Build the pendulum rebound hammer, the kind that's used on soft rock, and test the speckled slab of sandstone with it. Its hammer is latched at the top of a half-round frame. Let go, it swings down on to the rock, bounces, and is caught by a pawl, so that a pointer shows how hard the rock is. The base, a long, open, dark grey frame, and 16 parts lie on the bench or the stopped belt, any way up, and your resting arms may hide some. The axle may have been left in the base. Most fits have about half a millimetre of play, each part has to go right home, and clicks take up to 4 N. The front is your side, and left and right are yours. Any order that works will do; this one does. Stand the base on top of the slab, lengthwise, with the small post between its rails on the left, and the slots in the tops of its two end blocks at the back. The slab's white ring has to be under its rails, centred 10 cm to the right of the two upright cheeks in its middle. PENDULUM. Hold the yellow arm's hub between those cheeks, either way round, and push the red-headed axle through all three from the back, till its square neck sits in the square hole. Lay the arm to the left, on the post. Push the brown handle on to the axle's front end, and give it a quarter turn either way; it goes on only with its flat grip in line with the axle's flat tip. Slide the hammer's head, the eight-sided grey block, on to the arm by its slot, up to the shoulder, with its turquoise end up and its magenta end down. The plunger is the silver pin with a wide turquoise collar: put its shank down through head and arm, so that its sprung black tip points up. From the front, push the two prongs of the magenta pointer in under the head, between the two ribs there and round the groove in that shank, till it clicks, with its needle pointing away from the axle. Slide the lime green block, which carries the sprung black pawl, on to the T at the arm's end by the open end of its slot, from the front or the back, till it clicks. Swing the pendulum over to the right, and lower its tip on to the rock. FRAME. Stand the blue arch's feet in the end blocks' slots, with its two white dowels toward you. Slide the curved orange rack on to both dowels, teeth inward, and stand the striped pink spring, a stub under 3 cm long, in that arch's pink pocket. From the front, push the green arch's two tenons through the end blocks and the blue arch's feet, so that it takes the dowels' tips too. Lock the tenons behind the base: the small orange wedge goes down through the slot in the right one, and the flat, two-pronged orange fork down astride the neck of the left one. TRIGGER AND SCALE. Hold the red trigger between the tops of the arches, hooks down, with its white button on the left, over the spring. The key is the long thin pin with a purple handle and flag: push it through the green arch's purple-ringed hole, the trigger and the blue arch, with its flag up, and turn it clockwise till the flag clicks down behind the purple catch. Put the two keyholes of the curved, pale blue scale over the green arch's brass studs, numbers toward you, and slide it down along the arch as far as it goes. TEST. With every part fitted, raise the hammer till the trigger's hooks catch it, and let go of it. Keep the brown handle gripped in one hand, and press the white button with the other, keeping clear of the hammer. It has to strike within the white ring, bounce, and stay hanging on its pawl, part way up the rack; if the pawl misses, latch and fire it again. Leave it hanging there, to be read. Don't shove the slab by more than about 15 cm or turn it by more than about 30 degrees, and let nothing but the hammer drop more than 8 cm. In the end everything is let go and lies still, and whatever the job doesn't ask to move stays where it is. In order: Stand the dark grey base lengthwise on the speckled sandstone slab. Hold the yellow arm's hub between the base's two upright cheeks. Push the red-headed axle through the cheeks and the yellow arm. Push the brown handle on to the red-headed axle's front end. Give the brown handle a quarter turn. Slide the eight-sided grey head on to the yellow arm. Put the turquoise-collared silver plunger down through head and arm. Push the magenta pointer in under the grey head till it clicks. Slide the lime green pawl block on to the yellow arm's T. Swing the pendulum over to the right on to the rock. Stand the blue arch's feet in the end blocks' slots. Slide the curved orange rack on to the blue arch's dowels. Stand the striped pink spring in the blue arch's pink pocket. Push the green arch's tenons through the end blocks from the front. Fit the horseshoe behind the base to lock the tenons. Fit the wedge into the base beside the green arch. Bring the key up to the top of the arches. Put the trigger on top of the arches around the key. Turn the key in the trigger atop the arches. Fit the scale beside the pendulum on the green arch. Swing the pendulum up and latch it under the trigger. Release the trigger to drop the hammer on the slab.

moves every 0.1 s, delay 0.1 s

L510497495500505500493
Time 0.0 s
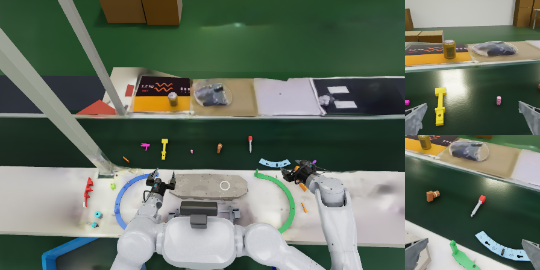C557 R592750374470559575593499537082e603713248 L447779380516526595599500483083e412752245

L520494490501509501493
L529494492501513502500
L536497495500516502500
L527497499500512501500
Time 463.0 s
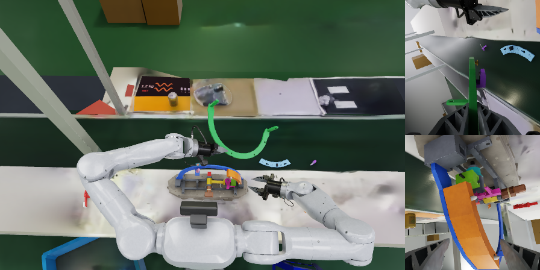C557 R552783363416542534457487410044e613702284 L523739387590542514456586525007e399691342

R503515497503497501500
R503516495502496501500
R503515496502496501500
R502514497502497501500
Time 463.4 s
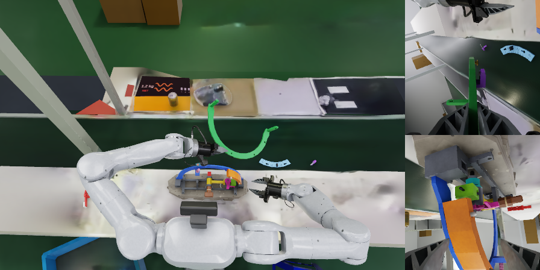C557 R554789362414539531463491408044e613707286 L523739387590542514456586525007e399691342

R502513497502497501500
R502512496502497500500
R502511497501498500500
R501510497501498501500
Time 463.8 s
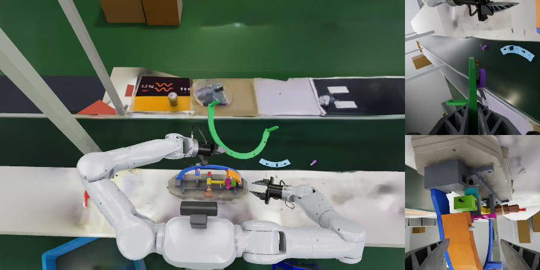C557 R555793361412538529466493406044e613712287 L523739387590542514456586525007e399691342

R501509497
R501508499501498500500
R501506501
R501504504502499501500
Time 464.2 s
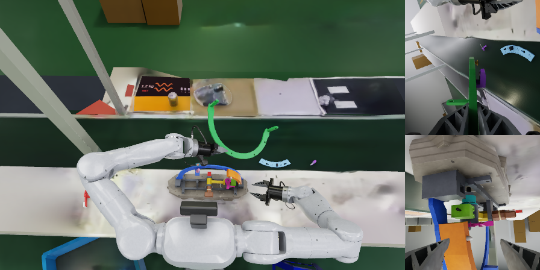C557 R555796361411537528468494405044e612716287 L523739387590542514456586525007e399691342

R501503504
R501504504502499500500
R501503504
R501503504502499501500
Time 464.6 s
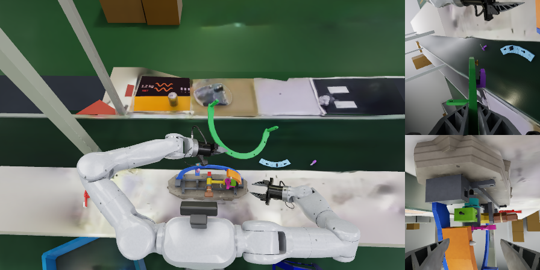C557 R556798362411536527469496405044e612719288 L523739387590542514456586525007e399691342

R500503504e498512499
R500504504501499500500
R501505502501499500500
R501505501
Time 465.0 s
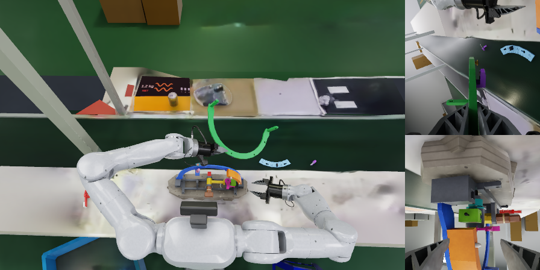C557 R556799363410535527471498404044e611722288 L523739387590542514456586525007e399691342

R501504503502499501500
R501503503
R500502503
hold
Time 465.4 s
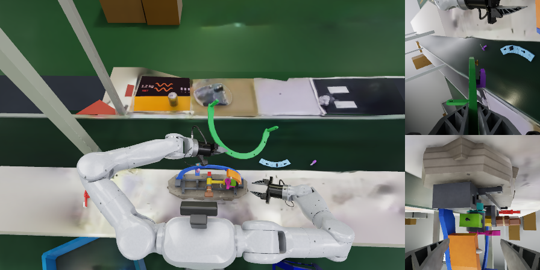C557 R556800364410534527471499404044e610725289 L523739387590542514456586525007e398691341

hold
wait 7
L497496492495498499494
L494492484491497498494
L490496475487496497494
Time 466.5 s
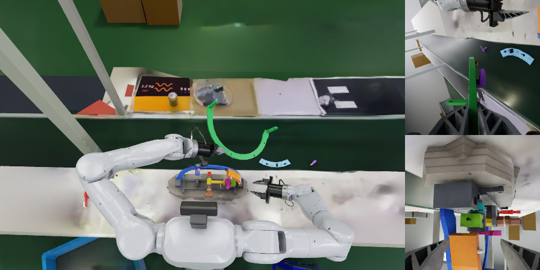C557 R556800364410534526472499404044e610725289 L522738383590542513456588517007e396691339

L488503470484494496494
L487500470483494496494
L487493472482494496494
L487488478483494496494
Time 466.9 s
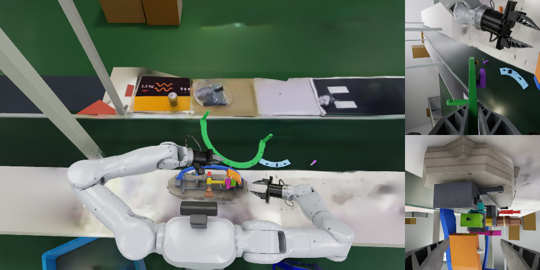C557 R556800364410534526472499404044e610725289 L517738372591540511461592491007e390693333

L487487481483495496494
L487488484483495496494e485509481
L488488485483495497494e486510481
L488488484482494497494
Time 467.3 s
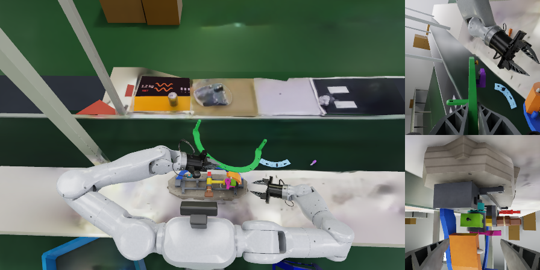C557 R556800364410534526472499404044e610725289 L512733365592538508468587464007e384695325

L488487484483495496494
L487494484483495496494
L487501485483495497494
L487500483482495498494
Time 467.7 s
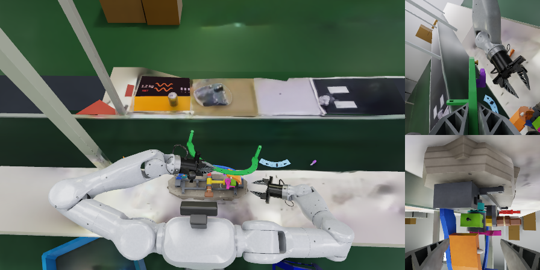C557 R556800364410534526472499404044e610725289 L508731358594535506476577441007e379698317

L488494483482495498494
L488485484482495497494
L488479484482496497494
L487477485483496497494
